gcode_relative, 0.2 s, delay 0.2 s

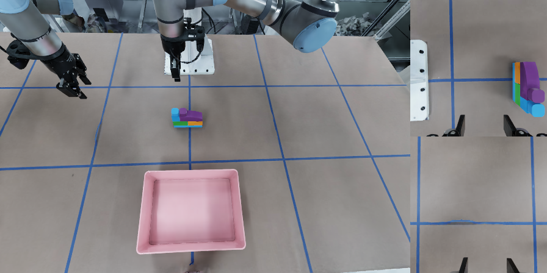R 376 -369 194, -1 0 -100, -100 2 1, 60. L 297 -46 190, 0 0 -100, 100 -3 0, 60. Camera 807 6 707, -41 7 -91, 6 100 5

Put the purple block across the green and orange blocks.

M2
